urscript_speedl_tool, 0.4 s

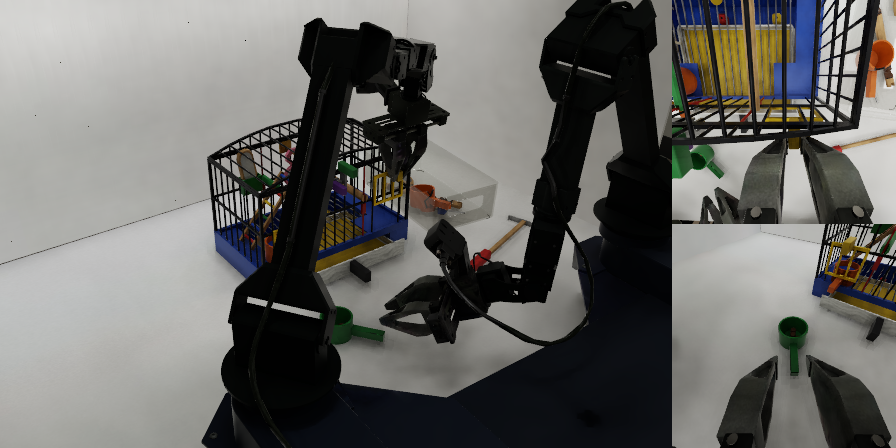R 80 604 796, -85 44 29, 32 -1 95, 30. L 105 504 1052, -8 99 11, 81 0 59, 12. Camera 668, 0 50 87, 100 0 0

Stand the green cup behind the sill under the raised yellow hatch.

speedl(in_tool([-0.005, 0.000, 0.001, 0.00, -0.01, -0.02]), a=5) # right
rq_move(139) # right
speedl(in_tool([0.000, 0.000, 0.000, 0.00, 0.00, 0.00]), a=5) # left
rq_move(255) # left
